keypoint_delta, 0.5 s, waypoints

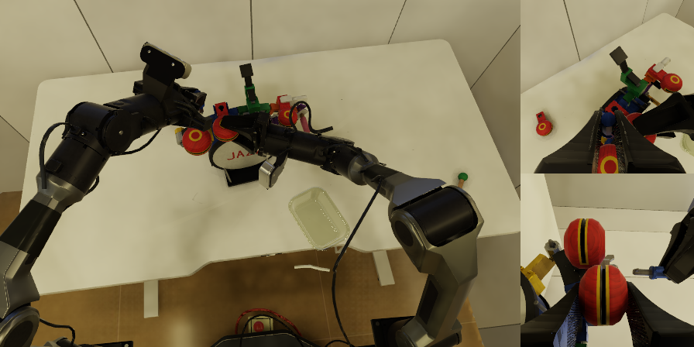R -65 641 403, -96 -2 28, 0 -100 -5, 39. L -116 553 413, 42 61 67, 85 0 -53, 12. Camera 868, 0 90 43, 100 1 0

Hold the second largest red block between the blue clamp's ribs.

R500500500500461498500539502 L528515516487490517506489504
